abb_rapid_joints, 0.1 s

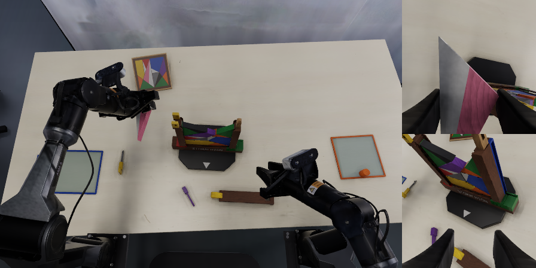R joints 15 41 -28 36 41 -19, 180 -157 225, 56 54 -63, 40 -84 -37, 33. L joints -6 90 -79 -22 64 -12, 353 157 245, 31 -35 -88, 8 -92 39, 47. Camera 7 6 907, 37 0 -93, -3 -100 -1
T_ROB_R: MoveAbsJ [15.5,40.7,-28.4,35.8,41.5,-18.9], vmax, fine, tool0;
T_ROB_R: g_MoveTo 33.3;
T_ROB_L: MoveAbsJ [-5.6,90.4,-79.0,-21.9,63.8,-11.8], vmax, fine, tool0;
T_ROB_L: g_MoveTo 46.8;

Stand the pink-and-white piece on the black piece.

T_ROB_R: g_MoveTo 34.8;
T_ROB_L: MoveAbsJ [-10.0,83.3,-66.8,-27.5,64.0,-24.2], vmax, fine, tool0;
T_ROB_L: g_MoveTo 1.9;
